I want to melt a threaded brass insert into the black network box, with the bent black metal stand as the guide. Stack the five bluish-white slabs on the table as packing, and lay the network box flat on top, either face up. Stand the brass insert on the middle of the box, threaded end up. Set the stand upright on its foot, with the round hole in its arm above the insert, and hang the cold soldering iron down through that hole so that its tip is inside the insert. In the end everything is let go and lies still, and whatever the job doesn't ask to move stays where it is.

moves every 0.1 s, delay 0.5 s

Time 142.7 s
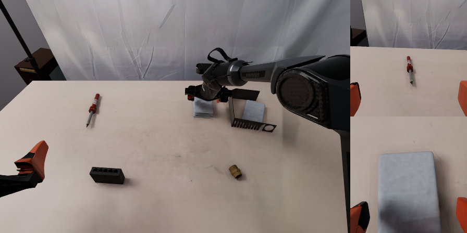C545 R532609386507581558599499489091 L421571303493512599600498508100

R565520482481513506500
R546522480482509506500
R530521480485505506500
R514512487491502504500
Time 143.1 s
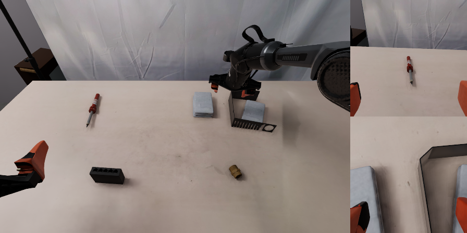C545 R555601383515585550596499472091 L421571303493512599600498508100

R506505495496500502500
R502501500
R502500501
R502500501
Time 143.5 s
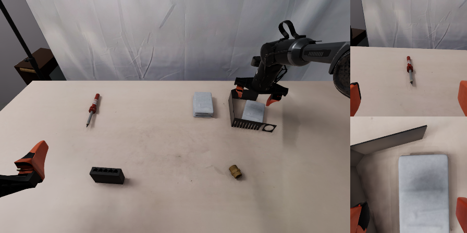C545 R575606376516594530590498457091 L421571303493512599600498508100

R502500500
hold
hold
hold
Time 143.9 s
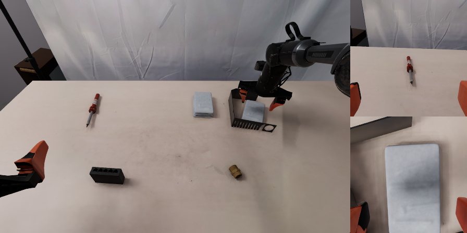C545 R577608374514596524590498457091 L421571303493512599600498508100

hold
hold
hold
hold
